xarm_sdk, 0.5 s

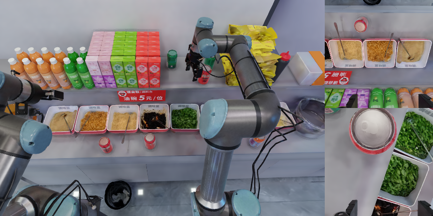R 662 -208 370, -7 8 -99, -95 -30 4, 87. L 377 410 546, 50 0 -87, -1 100 -1, 88. Camera -115 -7 1170, 57 -3 -82, -3 -100 2
right.set_servo_cartesian([661.5, -207.9, 369.8, 177.5, 5.8, -72.5])
right.set_gripper_position(844)
left.set_servo_cartesian([376.5, 409.8, 546.2, -179.4, 29.9, -179.0])
left.set_gripper_position(850)

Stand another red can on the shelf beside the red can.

right.set_servo_cartesian([520.4, -51.6, 336.1, 178.6, 19.0, -39.6])
right.set_gripper_position(848)
